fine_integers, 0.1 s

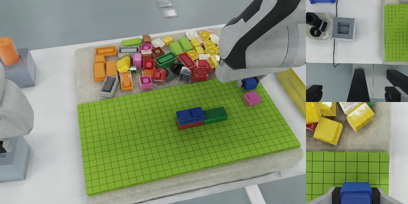R 543 -333 31, 1 0 -100, 3 -100 0, 31. L 328 251 245, -1 2 -100, 0 -100 -2, 78. Camera 60 41 621, 62 -14 -78, -22 -98 0
54336,-33299,3057,31409,454,188,3103,32826,25096,24476,-31256,51,218,7761

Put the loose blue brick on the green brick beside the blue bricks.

53760,-33247,6125,31381,1912,-76,0,32824,25096,24474,-31256,51,220,7800
